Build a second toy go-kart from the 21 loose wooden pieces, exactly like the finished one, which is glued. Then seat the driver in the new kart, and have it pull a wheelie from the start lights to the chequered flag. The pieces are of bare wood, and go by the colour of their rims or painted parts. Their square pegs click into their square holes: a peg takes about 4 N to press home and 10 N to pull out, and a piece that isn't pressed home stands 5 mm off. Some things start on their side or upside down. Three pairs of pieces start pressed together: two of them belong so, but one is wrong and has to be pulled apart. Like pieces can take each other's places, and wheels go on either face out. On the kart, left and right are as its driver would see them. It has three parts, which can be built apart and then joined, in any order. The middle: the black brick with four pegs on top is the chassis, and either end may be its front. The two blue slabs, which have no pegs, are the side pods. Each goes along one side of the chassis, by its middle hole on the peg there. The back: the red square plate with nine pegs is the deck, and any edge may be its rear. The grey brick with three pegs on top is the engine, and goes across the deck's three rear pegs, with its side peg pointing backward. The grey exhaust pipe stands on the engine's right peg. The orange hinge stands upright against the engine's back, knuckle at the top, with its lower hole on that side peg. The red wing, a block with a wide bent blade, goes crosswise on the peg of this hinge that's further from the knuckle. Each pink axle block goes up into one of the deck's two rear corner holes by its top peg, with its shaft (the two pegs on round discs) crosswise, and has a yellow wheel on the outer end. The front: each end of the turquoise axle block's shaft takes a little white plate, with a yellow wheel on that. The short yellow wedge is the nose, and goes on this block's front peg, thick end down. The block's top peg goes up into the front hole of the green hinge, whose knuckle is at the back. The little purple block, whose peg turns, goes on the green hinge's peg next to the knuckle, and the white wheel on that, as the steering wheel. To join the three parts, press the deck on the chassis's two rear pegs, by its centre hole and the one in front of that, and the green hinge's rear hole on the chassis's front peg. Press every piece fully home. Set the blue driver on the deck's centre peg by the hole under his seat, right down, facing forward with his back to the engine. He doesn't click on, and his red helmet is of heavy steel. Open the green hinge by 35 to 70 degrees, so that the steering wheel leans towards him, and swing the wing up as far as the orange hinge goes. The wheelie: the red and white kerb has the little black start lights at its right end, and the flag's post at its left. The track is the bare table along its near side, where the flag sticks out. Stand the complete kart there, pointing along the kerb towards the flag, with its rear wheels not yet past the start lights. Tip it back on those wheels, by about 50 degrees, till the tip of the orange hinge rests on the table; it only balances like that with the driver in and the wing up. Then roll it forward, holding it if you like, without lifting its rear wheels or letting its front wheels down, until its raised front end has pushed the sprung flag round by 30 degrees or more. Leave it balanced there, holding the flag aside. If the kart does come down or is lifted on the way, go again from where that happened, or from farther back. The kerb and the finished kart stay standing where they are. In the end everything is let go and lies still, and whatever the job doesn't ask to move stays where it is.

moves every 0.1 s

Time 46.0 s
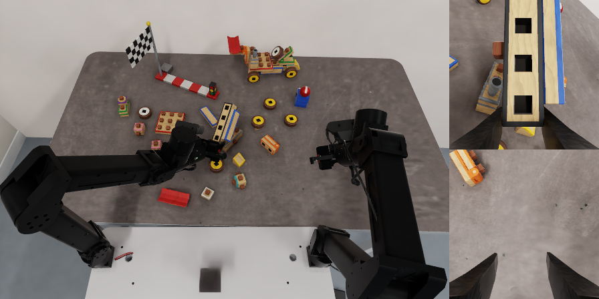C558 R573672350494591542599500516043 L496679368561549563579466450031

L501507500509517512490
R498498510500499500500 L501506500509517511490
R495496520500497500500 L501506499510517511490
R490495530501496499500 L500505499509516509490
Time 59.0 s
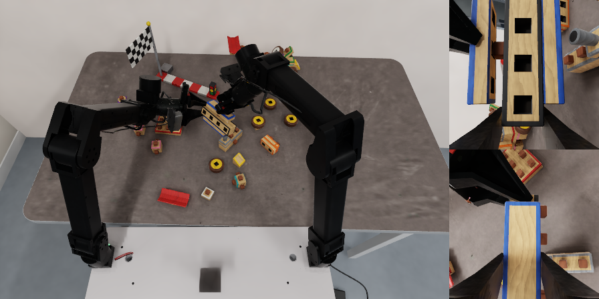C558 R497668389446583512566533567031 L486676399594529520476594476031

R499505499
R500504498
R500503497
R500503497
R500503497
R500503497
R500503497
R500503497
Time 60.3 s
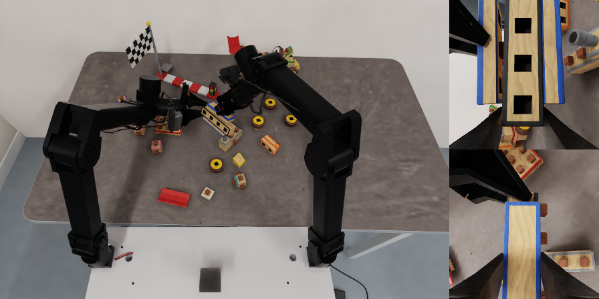C558 R497670388447584511566534567031 L486676399594529519476594476031

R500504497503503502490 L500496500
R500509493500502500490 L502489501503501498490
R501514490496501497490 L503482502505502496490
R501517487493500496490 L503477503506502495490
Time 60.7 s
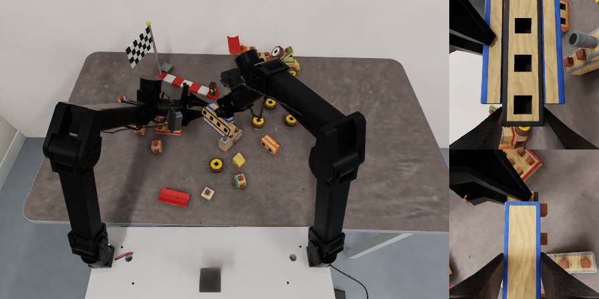C558 R497671388446583514567533566031 L487676399594529519476594476031

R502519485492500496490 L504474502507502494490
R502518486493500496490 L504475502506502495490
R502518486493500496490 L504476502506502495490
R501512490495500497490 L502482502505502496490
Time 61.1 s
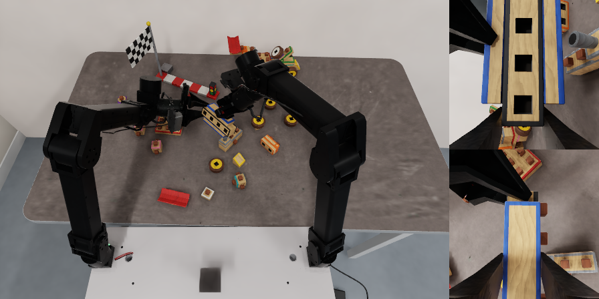C558 R497671387445583514567533566031 L487676398594529519476594476031

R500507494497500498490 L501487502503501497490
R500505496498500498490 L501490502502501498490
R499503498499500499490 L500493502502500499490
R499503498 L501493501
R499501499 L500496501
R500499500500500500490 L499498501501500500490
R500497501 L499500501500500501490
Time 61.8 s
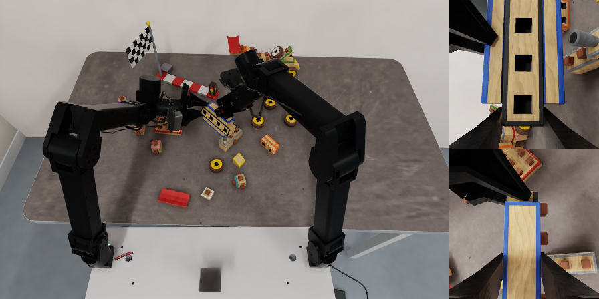C558 R496671388446583514567533566031 L486676399594529519476594476031

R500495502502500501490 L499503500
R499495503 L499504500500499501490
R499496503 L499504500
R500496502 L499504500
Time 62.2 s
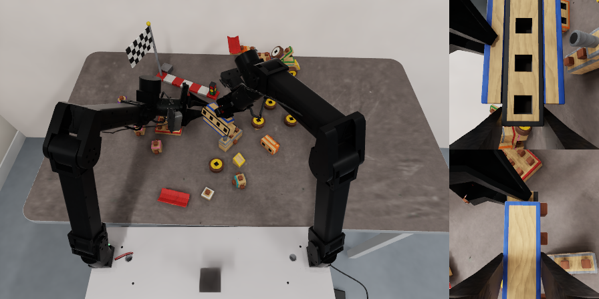C558 R496671388446583514567533566031 L486676399594529519476594476031

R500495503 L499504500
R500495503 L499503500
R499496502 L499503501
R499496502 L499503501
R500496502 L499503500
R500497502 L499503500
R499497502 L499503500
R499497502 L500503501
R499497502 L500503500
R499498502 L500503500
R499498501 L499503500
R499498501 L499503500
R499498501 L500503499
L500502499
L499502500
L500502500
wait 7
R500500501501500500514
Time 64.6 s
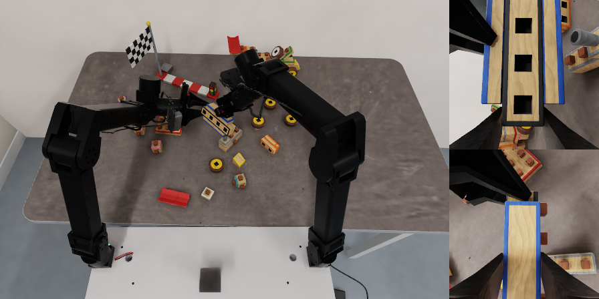C558 R496671388446583515567532567032 L486675399594529520476594477031

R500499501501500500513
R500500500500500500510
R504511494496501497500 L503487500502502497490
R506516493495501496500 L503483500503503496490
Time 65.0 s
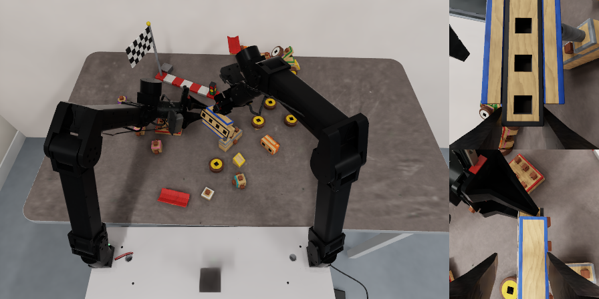C558 R495668389443580517566532568043 L485679399592532521474593474031

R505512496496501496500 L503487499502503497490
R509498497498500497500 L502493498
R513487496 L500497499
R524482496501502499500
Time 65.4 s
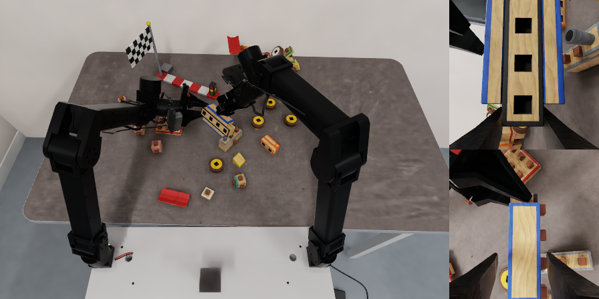C558 R498668388445582515567533566043 L486677399593530520475594476031

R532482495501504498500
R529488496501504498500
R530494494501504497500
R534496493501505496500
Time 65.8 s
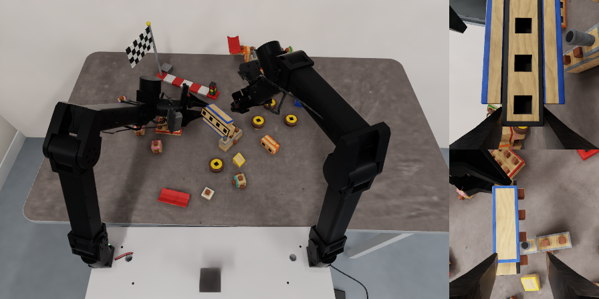C558 R510662386448583520572530562043 L486677399593530519475594475031

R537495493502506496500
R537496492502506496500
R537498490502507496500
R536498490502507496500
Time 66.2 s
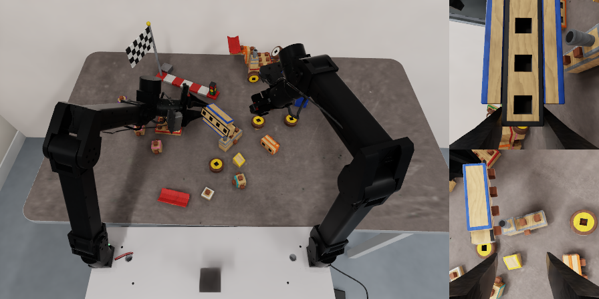C558 R524660383454585527579525556043 L486677399593530519475594475031

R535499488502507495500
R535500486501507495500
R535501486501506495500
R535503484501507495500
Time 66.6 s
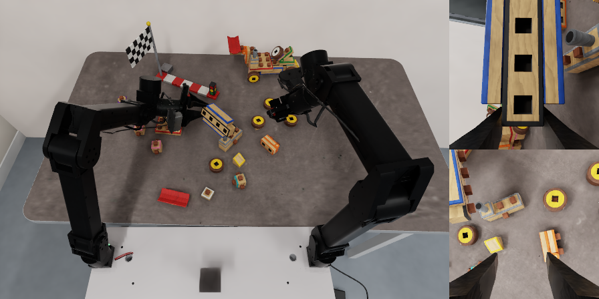C558 R536660379461587532585520549043 L486677399593530519475594475031

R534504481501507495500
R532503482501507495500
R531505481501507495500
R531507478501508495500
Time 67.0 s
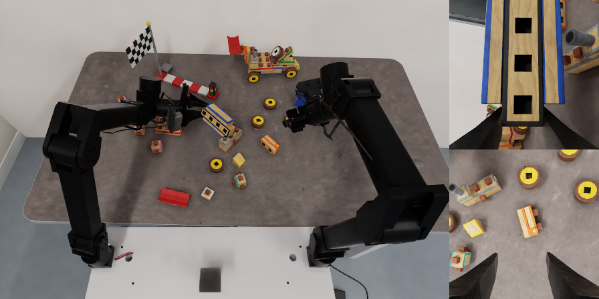C558 R550662371471588536591514539043 L486677399593530519475594475031

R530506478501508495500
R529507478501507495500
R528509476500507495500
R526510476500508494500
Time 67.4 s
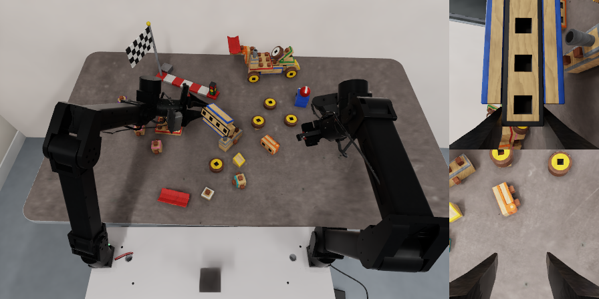C558 R561665362480590540595508529043 L486677399593530519475594475031

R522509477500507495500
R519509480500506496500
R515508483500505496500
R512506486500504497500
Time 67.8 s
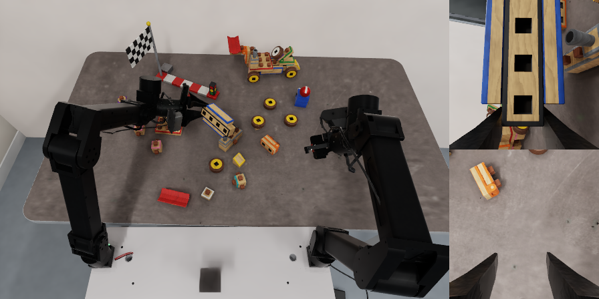C558 R568668355488591541598503521043 L486677399593530519475594475031

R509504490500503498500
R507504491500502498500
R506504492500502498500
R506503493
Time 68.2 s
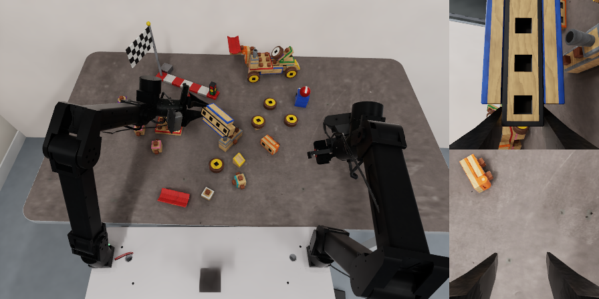C558 R571670352491591541598501518043 L486677399593530519475594475031

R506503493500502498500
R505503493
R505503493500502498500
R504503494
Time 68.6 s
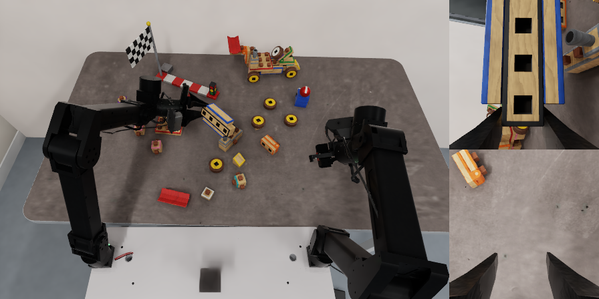C558 R572671350494591541599500516043 L486677399593530519475594475031

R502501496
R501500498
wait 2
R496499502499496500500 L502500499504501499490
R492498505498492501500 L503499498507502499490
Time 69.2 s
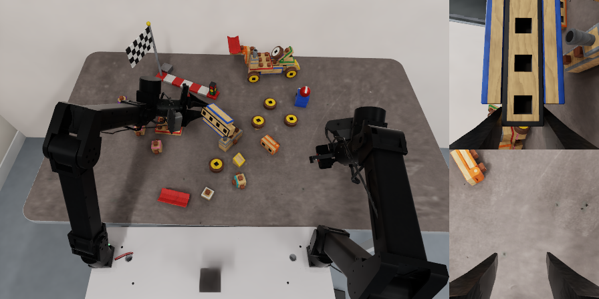C558 R572671350494591540599499517043 L486677399593530520475594476031

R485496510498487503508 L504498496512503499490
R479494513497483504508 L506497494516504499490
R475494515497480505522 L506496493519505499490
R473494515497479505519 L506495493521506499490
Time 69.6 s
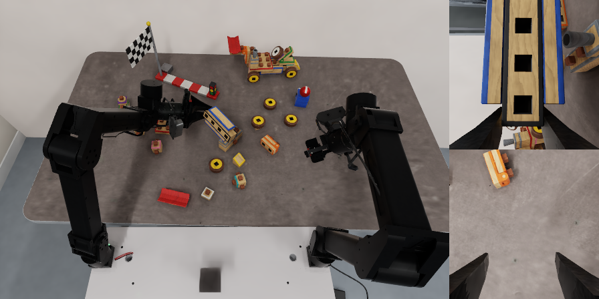C558 R565669355482593532592505539063 L488676396595525519475597497031

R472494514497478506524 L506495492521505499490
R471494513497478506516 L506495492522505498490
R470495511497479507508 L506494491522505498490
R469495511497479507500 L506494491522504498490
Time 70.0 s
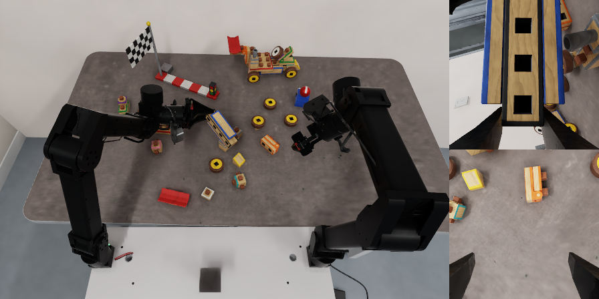C558 R555668361468592521578513561083 L491674392597518518478595524031

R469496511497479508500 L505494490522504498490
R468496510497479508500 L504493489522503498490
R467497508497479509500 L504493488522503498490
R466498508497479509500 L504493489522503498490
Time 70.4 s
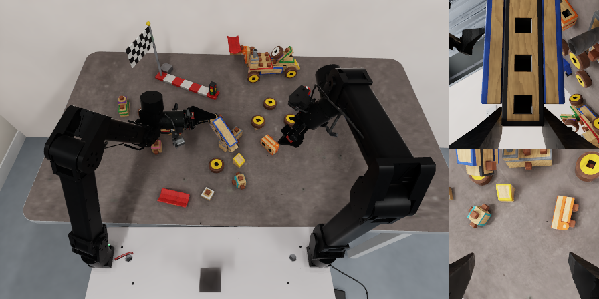C558 R545667365457590509560521577083 L492673387598512516482587545031

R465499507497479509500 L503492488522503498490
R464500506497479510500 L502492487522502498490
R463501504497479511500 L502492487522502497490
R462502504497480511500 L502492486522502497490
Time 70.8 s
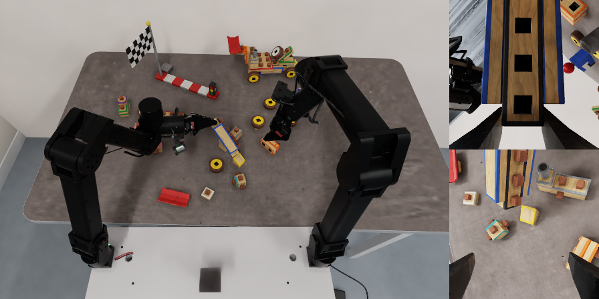C558 R530668370447584491532530590083 L494670381599505513488571570031

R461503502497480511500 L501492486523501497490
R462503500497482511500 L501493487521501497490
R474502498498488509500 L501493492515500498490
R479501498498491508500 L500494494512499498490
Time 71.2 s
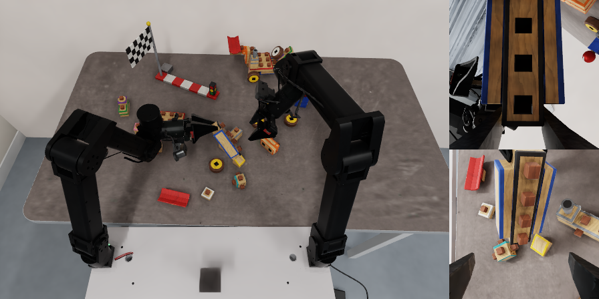C558 R519670371441578479510533594083 L494668375600499510492555583031

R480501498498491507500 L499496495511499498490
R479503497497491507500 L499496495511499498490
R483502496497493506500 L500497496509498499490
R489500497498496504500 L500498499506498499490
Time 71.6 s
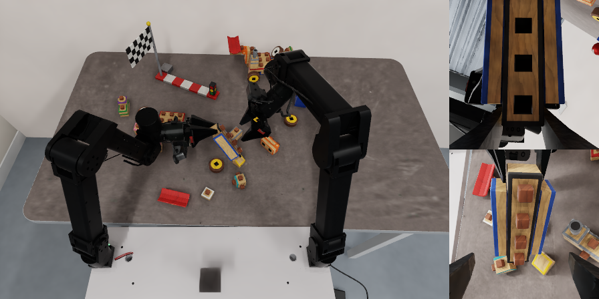C558 R513671371439575472499534594083 L494667372600497508495546589031

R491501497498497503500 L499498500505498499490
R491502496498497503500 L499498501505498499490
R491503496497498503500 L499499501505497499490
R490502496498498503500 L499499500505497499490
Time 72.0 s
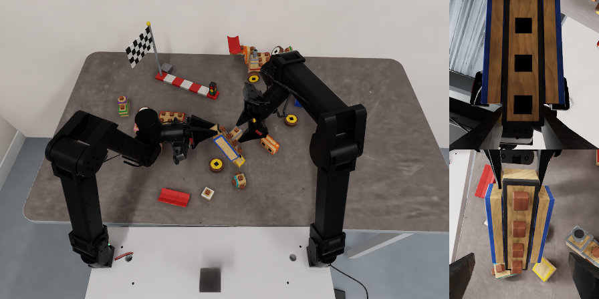C558 R510672371439574470496535594083 L494667371600496507496542591031

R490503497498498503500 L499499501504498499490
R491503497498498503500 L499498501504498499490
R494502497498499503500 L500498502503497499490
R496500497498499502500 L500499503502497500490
